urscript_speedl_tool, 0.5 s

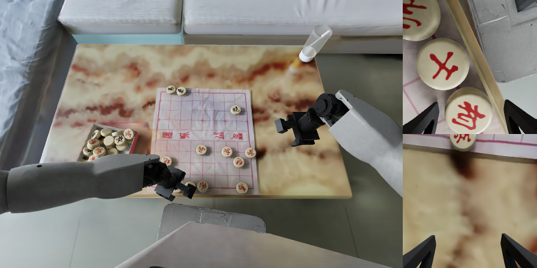R 335 683 268, -14 99 -5, -9 4 100, 67. L -93 804 98, 24 96 -14, -44 -2 -90, 66. Base. Head 8 68. Camera 822, 0 93 38, 100 0 0

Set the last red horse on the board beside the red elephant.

speedl(in_tool([0.000, 0.000, 0.000, 0.00, 0.00, 0.00]), a=5) # right
rq_move(62) # right
speedl(in_tool([0.010, 0.003, -0.057, -0.04, 0.02, 0.03]), a=5) # left
rq_move(63) # left
set_base([0.000, 0.000, 0.000])
set_head([0.00, 0.00])
